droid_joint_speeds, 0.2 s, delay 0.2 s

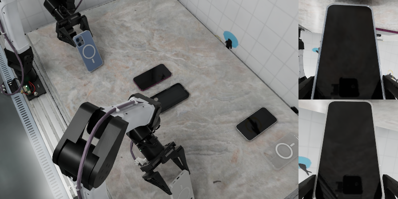R joints 29 100 54 -82 61 -59, 235 -350 122, 16 -92 -37, 96 23 -16, 75. L joints 30 104 56 -81 62 -54, 242 276 112, 19 -91 -36, 96 25 -12, 75. Camera 69 -465 832, 29 45 -85, 84 -54 0

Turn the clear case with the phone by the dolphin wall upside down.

[0.14, -0.07, 0.01, 0.40, -0.44, -0.17, 0.23, 0.11, -0.07, 0.02, 0.44, -0.39, -0.21, 0.22]
